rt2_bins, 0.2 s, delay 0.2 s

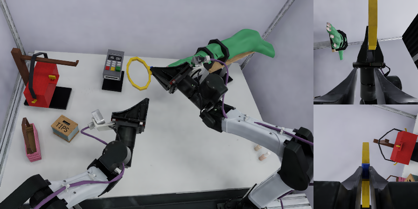R 393 46 326, 74 66 11, 25 -12 -96, 12. L 290 90 284, 95 -17 25, -23 11 97, 28. Camera -118 200 859, 56 -21 -80, -11 -98 18

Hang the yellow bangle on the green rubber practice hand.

0 134 133 128 102 117 134 255 128 127 128 130 127 127 174
